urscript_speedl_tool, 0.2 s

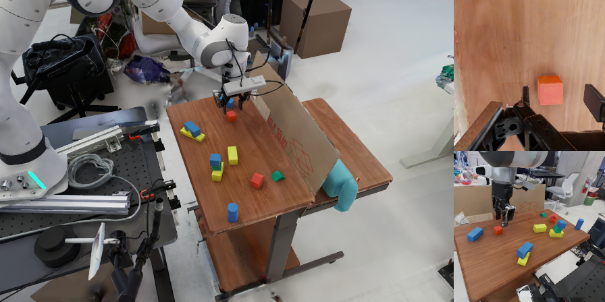R 16 776 930, -1 100 1, -93 0 -37, 60. Camera 837, 0 73 68, 100 1 0

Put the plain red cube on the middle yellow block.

speedl(in_tool([-0.026, -0.002, 0.021, 0.00, 0.00, -0.02]), a=5)
rq_move(81)
